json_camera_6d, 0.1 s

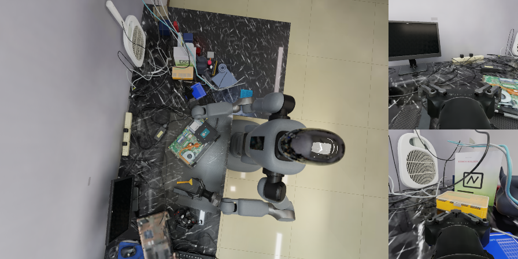R -89 -376 1425, -38 -88 29, 92 -39 3, 0. L -44 375 1266, -88 -38 30, 41 -91 6, 102. Camera 1419, 0 -7 -100
{"right": {"position": [-0.089, -0.376, 1.425], "rotation": [-0.082, -0.276, -0.958, 0.920, -0.390, 0.033], "gripper": 0.000}, "left": {"position": [-0.044, 0.375, 1.266], "rotation": [-0.250, -0.181, -0.951, 0.413, -0.908, 0.064], "gripper": 0.102}}

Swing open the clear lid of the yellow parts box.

{"right": {"position": [-0.089, -0.388, 1.425], "rotation": [-0.082, -0.273, -0.959, 0.921, -0.389, 0.032], "gripper": 0.000}, "left": {"position": [-0.044, 0.375, 1.266], "rotation": [-0.250, -0.181, -0.951, 0.413, -0.908, 0.064], "gripper": 0.102}}
